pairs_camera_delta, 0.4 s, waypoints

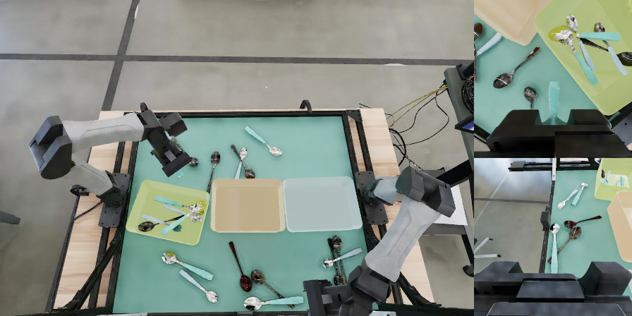R 214 422 834, -67 40 63, -9 -88 46, 46. L -248 2 1030, 15 55 82, -78 58 -24, 11. Camera 1019, -1 -42 -91

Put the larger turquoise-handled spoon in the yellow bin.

R: position x=+13 y=+7 z=+20 rotation rx=+2.1 ry=+0.8 rz=+0.8 grip=-1 | L: position x=+0 y=+0 z=+0 rotation rx=-0.1 ry=-0.1 rz=+0.0 grip=-11
